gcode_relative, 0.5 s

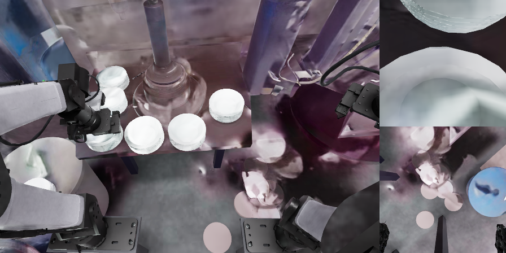R 195 -381 187, 28 -22 -93, -61 -79 0, 94. L 275 271 39, 31 4 -95, 17 -98 1, 93. Camera -82 -9 561, 58 2 -81, 2 -100 -2

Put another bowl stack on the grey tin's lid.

T1 G91 G1 X0.0 Y0.0 Z0.0 A0.0 B0.0 C0.0 S94.0
T2 G91 G1 X-1.9 Y0.0 Z37.7 A0.0 B0.1 C-0.1 S74.4
